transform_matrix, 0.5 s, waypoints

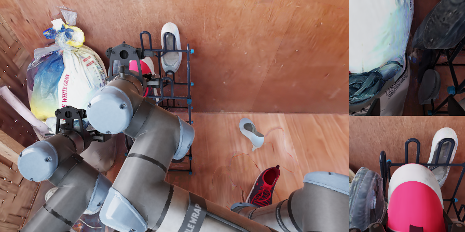R 466 117 588, 83 1 -56, 1 -100 0, 63. L 377 283 413, 68 1 -73, 1 -100 0, 88. Camera -3 0 1065, 56 1 -83, 3 -100 0
right matrix: 0.562 0.012 0.827 0.466 0.010 -1.000 0.008 0.117 0.827 0.004 -0.562 0.588; gripper: 0.063
left matrix: 0.735 0.011 0.678 0.377 0.007 -1.000 0.009 0.283 0.678 -0.002 -0.735 0.413; gripper: 0.088

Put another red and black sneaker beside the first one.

right matrix: 0.389 0.011 0.921 0.499 0.025 -1.000 0.002 0.098 0.921 0.022 -0.389 0.655; gripper: 0.023
